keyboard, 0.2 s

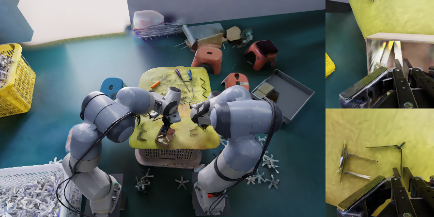R 281 1157 559, -3 100 -8, 93 6 37, 13. L 12 1137 500, -16 91 -38, 36 42 83, 10. Camera 1188, 0 85 52, 100 0 0

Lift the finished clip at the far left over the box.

L> s1 x10
